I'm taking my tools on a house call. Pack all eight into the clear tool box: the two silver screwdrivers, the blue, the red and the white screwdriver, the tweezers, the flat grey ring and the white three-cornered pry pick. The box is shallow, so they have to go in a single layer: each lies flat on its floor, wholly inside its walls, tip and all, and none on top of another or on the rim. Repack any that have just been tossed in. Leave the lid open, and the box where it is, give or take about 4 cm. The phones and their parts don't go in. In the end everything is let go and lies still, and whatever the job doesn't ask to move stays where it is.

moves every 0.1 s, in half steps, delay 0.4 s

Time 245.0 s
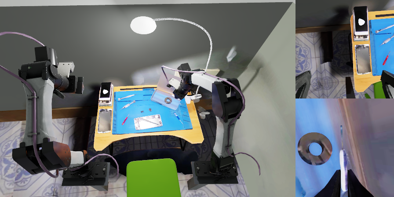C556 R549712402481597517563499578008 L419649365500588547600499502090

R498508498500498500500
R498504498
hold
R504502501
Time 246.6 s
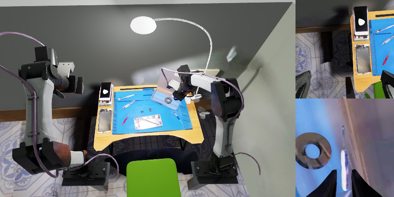C556 R549715402481597517563499578017 L419649365500588547600499502090

R496476502504500501500
R493452509510500503500
R495436509515500504500
R497422508519500506500
R482426502510500503500
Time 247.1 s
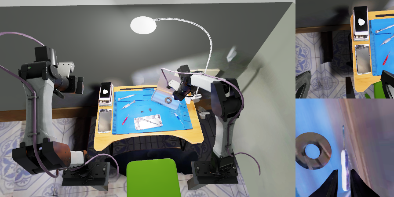C556 R549716402481597517563499578015 L419649365500588547600499502090

R465444494500500500500
R452464490492500497540
R444474485491502495540
R453492482489502493529
R467500480487506494507
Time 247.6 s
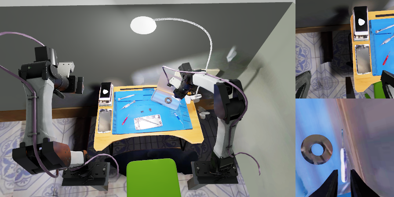C556 R549710403480596521563496578015 L419649365500588547600499502090

R482498488491506495500
R491500495495506495500
R494504497498504496500
R494510499
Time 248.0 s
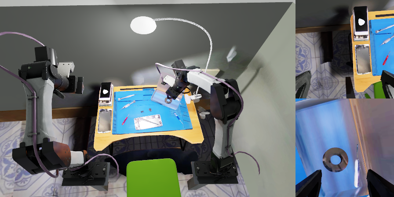C556 R539706401479596517561499579059 L419649365500588547600499502090

R494512499
R492514499
R492518499
R494514499
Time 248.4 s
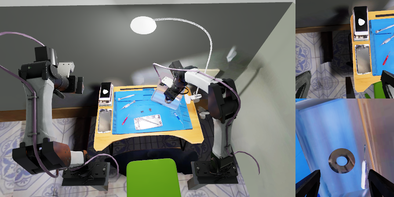C556 R538707399481597514562501578061 L419649365500588547600499502090

R496510499
R498504500
hold
hold
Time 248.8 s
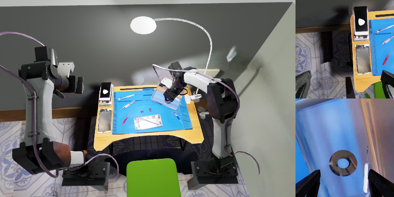C556 R537709399481597514562501578061 L419649365500588547600499502090

hold
R491510495498492500500
R485520492498482502500
R485520492496482502500
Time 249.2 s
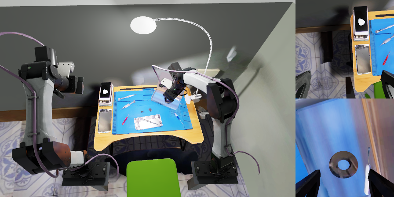C556 R537710399481597514562501578061 L419649365500588547600499502090

R487522492499486504500
R489520493499490504500
R492520497501492504500
R490512499501494504500
R494512503502496502500
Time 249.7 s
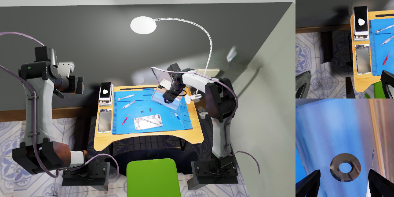C556 R536712399480597512559502581061 L419649365500588547600499502090

R498512502502496498500
R502516504501498496500
R504514501
R504510501502498498500
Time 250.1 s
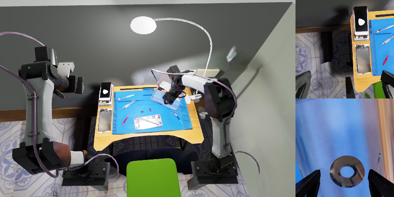C556 R536715398480597512557502582061 L419649365500588547600499502090

R502504502500498502500
R502504500
R502504500
hold
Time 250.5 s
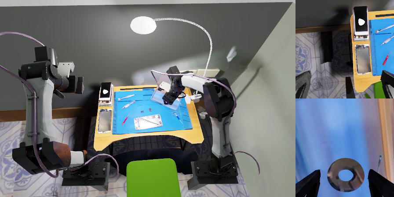C556 R536716399480597512557501582061 L419649365500588547600499502090

R502504500
R502504500
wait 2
R499502496
R498502496
R498502496
R498502496
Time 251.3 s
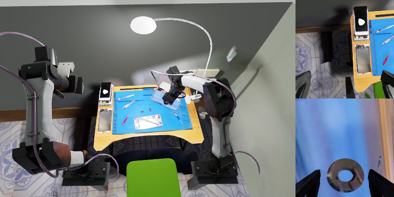C556 R536716399480597512557501582061 L419649365500588547600499502090

hold
R499502496
R499506496
R499510496
R499510494
R499508496
R499510496496500501495
R499508496496500501495
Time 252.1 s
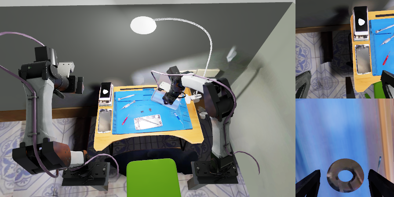C556 R536716399480597513556501583061 L419649365500588547600499502090

R499510494496500501495
R499510492
R499508492
R501508492
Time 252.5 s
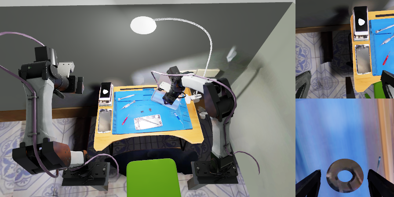C556 R536716399480597514556500583058 L419649365500588547600499502090

R501508492
R501508492
R501510492494500499495
R501510492494500499495
R501508492494500499493
R503508492494500499493
R503508490494500499493
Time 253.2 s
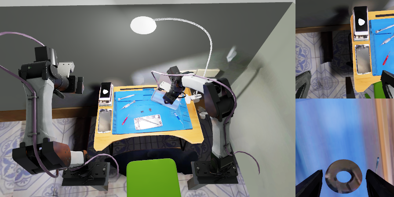C556 R536716400479597514556500583054 L419649365500588547600499502090

R503508490494500499493
R503508490494500499495
R503510490494500499495
R499482496500500500506
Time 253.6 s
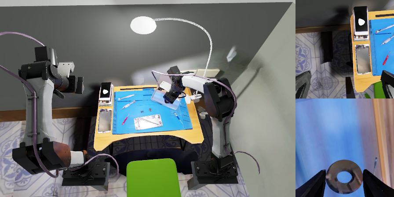C556 R536716400479597515557500582047 L419649365500588547600499502090

R497454504506500503500
R495438507511500505500
R495422509515500506500
R502400504513494508500
